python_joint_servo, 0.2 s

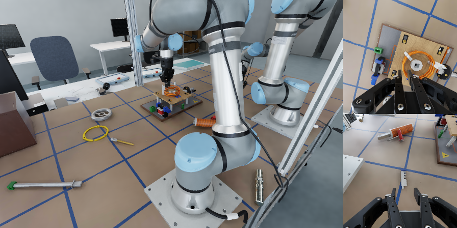R joints 51 -91 133 -103 -69 -149, 333 -350 71, -15 57 -81, 97 25 0, 48. L joints -109 -111 -90 -68 90 -39, 549 50 166, 0 -1 -100, 33 -94 1, 19. Camera -235 641 579, 66 -52 -54, -63 -78 -1
right.servo_j([0.890, -1.590, 2.326, -1.800, -1.205, -2.607])
right.gripper.move(0.048)
left.servo_j([-1.894, -1.942, -1.567, -1.194, 1.572, -0.672])
left.gripper.move(0.019)

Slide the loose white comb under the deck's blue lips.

right.gripper.move(0.047)
left.servo_j([-1.894, -1.920, -1.528, -1.253, 1.571, -0.672])
left.gripper.move(0.020)
